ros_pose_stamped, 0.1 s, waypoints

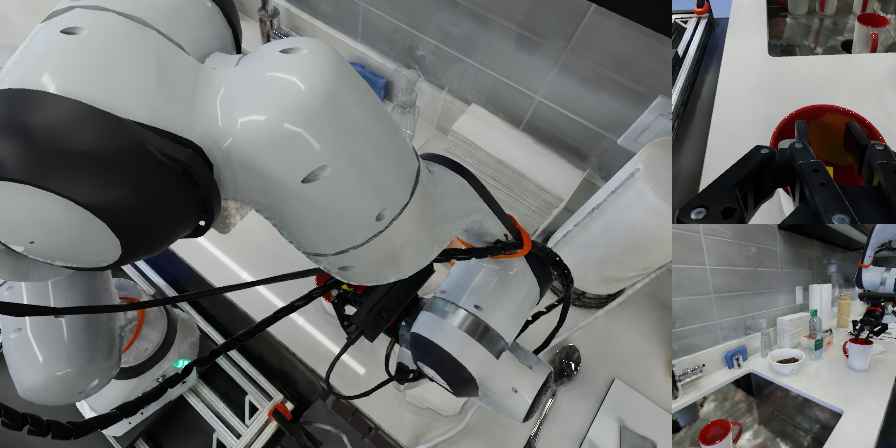R 277 -182 123, 3 86 -51, 100 -4 -1, 31. Camera 82 -335 822, 34 29 -90, 66 -75 1
pose: {position: {x: 0.2768, y: -0.1818, z: 0.1229}, orientation: {x: -0.626, y: -0.601, z: -0.355, w: 0.348}}
gripper: {position: 0.0311}

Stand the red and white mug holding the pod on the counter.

pose: {position: {x: 0.2831, y: -0.1427, z: 0.1661}, orientation: {x: -0.597, y: -0.671, z: -0.312, w: 0.310}}
